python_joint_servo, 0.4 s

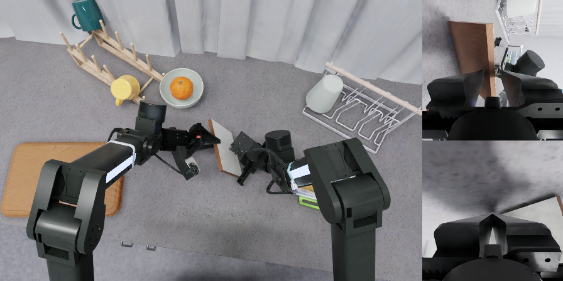R joints 12 137 58 28 -25 -33, 428 -94 11, 45 52 -72, -78 62 -4, 0. L joints -13 128 78 -3 57 142, 421 -14 137, 6 -89 -44, 3 -44 90, 28. Camera 141 -2 886, 36 -1 -93, -4 -100 -1
right.servo_j([0.204, 2.389, 1.010, 0.493, -0.433, -0.568])
right.gripper.move(0.000)
left.servo_j([-0.229, 2.242, 1.357, -0.049, 1.000, 2.484])
left.gripper.move(0.028)

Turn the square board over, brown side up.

right.servo_j([0.207, 2.394, 1.006, 0.467, -0.443, -0.568])
left.servo_j([-0.404, 2.249, 1.647, -0.568, 0.448, 2.473])
left.gripper.move(0.027)
